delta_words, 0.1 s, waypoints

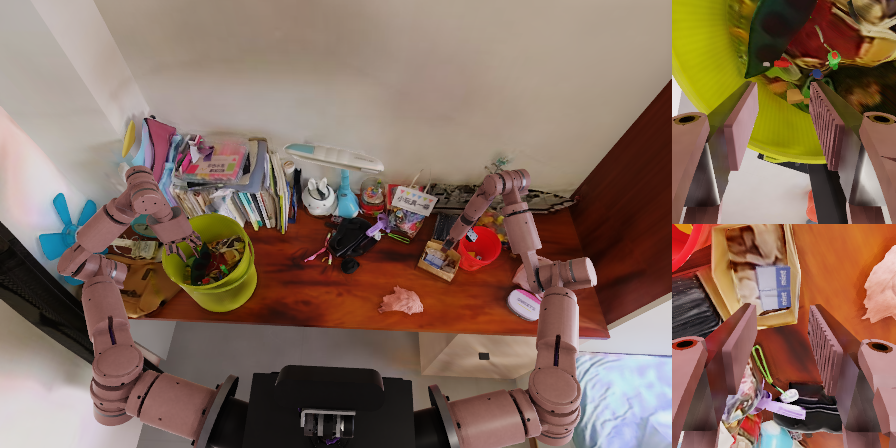R 359 1109 611, -10 99 2, -61 -5 -79, 33. L -425 1006 523, 4 100 -7, 93 -1 36, 33. Camera 1301, 0 85 53, 100 0 0

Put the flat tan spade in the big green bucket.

R right 70 up 18 near 4 tipnear 2 cw 9 tipright 6 open 1 L right 0 tipaway 0 open 1
